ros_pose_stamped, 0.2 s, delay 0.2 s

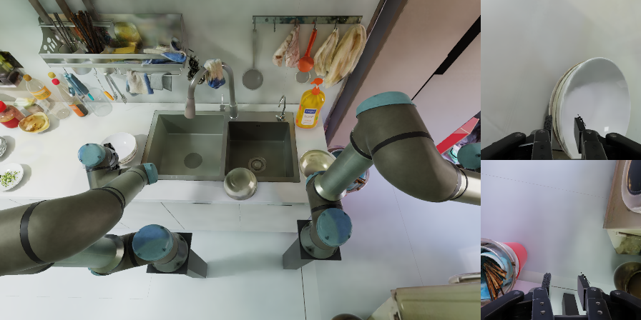R 111 -807 351, 0 0 -100, -100 -7 0, 33. L 398 543 295, 46 21 -86, 84 19 50, 27. Camera -187 15 1229, 50 -3 -87, -8 -100 -2
right_pose: {position: {x: 0.1111, y: -0.8065, z: 0.3512}, orientation: {x: 0.732, y: -0.681, z: -0.001, w: 0.001}}
right_gripper: {position: 0.0329}
left_pose: {position: {x: 0.3976, y: 0.5428, z: 0.2951}, orientation: {x: 0.590, y: 0.763, z: 0.234, w: 0.122}}
left_gripper: {position: 0.0271}

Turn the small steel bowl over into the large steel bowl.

right_pose: {position: {x: 0.1109, y: -0.8065, z: 0.3512}, orientation: {x: 0.732, y: -0.682, z: -0.001, w: 0.001}}
right_gripper: {position: 0.0324}
left_pose: {position: {x: 0.3951, y: 0.5265, z: 0.3074}, orientation: {x: 0.552, y: 0.744, z: 0.375, w: 0.037}}
left_gripper: {position: 0.0278}
